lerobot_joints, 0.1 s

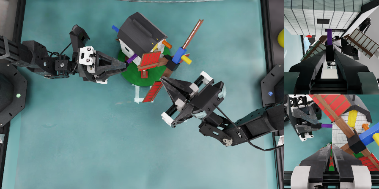R joints 25 11 41 -99 67 141, 8 -56 166, 68 72 -17, 73 -69 0, 0. L joints 15 17 60 16 -86 -98, 52 56 146, 0 -99 11, 8 11 99, 12. Camera -165 -11 786, 22 2 -98, 1 -100 -2
{"right_j1.pos": 24.6, "right_j2.pos": 10.6, "right_j3.pos": 41.3, "right_j4.pos": -99.5, "right_j5.pos": 67.5, "right_j6.pos": 140.5, "right_grip.pos": 0, "left_j1.pos": 15.4, "left_j2.pos": 17.5, "left_j3.pos": 60.2, "left_j4.pos": 15.6, "left_j5.pos": -86.0, "left_j6.pos": -98.2, "left_grip.pos": 18}

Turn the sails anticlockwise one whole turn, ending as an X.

{"right_j1.pos": 24.6, "right_j2.pos": 10.6, "right_j3.pos": 41.2, "right_j4.pos": -99.5, "right_j5.pos": 67.4, "right_j6.pos": 140.5, "right_grip.pos": 0, "left_j1.pos": 15.1, "left_j2.pos": 17.8, "left_j3.pos": 60.3, "left_j4.pos": 15.3, "left_j5.pos": -86.2, "left_j6.pos": -98.1, "left_grip.pos": 38}
